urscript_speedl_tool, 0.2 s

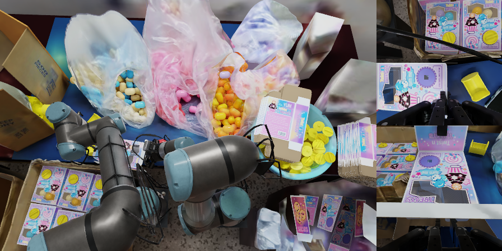R -201 1181 330, -63 77 10, 17 1 99, 20. L -386 1097 356, 15 99 -4, -97 15 18, 2. Camera 1209, 0 93 38, 100 0 0

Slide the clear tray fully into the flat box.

speedl(in_tool([0.000, 0.000, 0.000, 0.00, 0.00, 0.00]), a=5) # right
rq_move(196) # right
speedl(in_tool([0.000, 0.000, 0.000, 0.00, 0.00, 0.00]), a=5) # left
rq_move(252) # left
